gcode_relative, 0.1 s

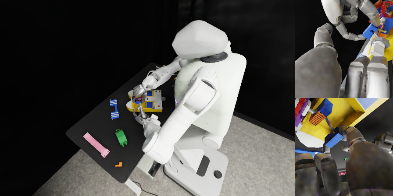R 432 80 85, 5 3 -100, -85 -53 -6, 36, tips -48 -74 198, -47 -122 200, -24 -79 96, -4 -83 91, 16 -88 80. L 385 141 108, 61 -76 23, 46 10 -88, 92, tips -58 44 199, -59 153 198, -25 76 100, -5 79 94, 14 83 85. Camera -22 656 935, 36 -57 -74, -84 -54 0

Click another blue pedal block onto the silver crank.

T1 G91 G1 X0.3 Y-0.1 Z-1.5 A0.0 B0.0 C0.0 S21.6
T2 G91 G1 X0.0 Y0.0 Z0.0 A0.0 B0.0 C0.0 S95.0
